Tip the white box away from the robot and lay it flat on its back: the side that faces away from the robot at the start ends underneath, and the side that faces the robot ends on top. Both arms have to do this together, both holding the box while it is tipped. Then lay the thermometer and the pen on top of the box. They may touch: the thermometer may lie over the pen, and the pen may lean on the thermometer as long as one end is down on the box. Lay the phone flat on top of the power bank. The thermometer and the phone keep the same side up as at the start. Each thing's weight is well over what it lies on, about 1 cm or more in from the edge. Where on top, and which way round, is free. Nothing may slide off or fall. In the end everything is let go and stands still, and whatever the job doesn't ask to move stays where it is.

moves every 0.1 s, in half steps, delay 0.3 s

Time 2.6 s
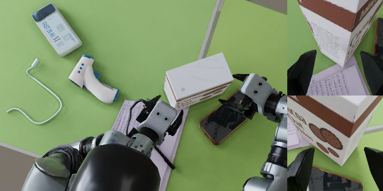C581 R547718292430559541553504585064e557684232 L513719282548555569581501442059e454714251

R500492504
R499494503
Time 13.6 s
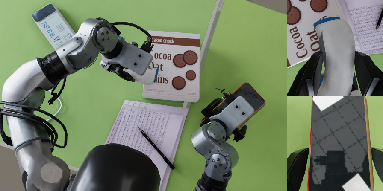C581 R554731279552575542564500423078e529710221 L495714301546584473450499413039e439676284

L558534541505484507490
R496502500 L526538531507492506490
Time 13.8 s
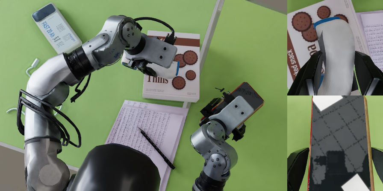C581 R554731279552575542564500423078e528710222 L510715305548585477460498408039e454677286

R496502500 L511538519508498504490
Re485502506 L499522515508500504490
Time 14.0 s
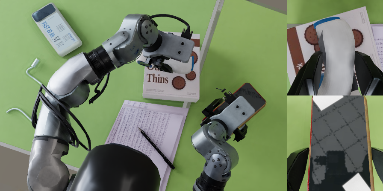C581 R554731279552574542564500423078e528710222 L516718308549585479466497406039e462677285

Re487502505 L500512506506502504490
L500504504506502504520
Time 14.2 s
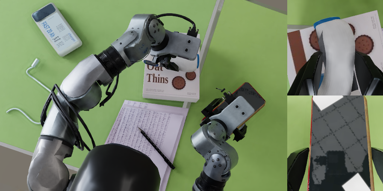C581 R554731279551574543564500423078e527710222 L518721310549585480467497406039e466677284

R504498500 L499502503506502504520
L501500502505504502516
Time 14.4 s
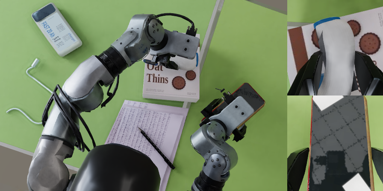C581 R553731279551575542564500423078e526710222 L518723310549585480468497405039e466678284

L499500503506502504500
L500500504505502502500
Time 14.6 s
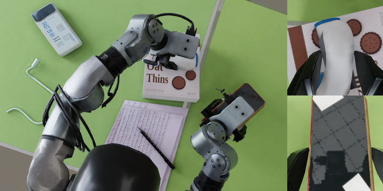C581 R554731279552575542564499423078e526711222 L518723310549585481468497405048e466678284

hold
hold
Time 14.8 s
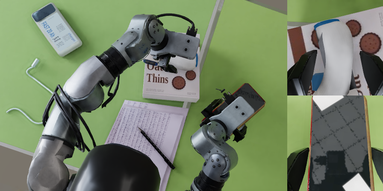C581 R554731279552575542564499423078e526711222 L518723310548585481467498406057e466678284

L496484501
L492466503
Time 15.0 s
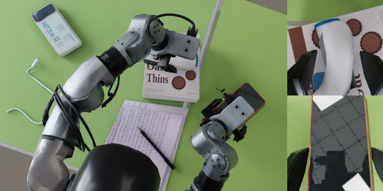C581 R554731279552575542564500423078e526711222 L518723310548586482467498406057e467677284

R461484487510482498490 L470446500
R422468473521462494490 L454436498
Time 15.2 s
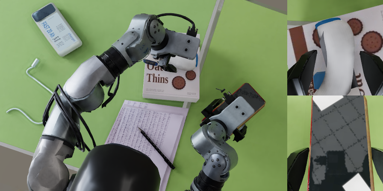C581 R554731279552575542564499423078e526711222 L518722310548586482467499406057e466677284

R381456478530440493490 L420446487
R361448498534426494490 L403458474495504498500
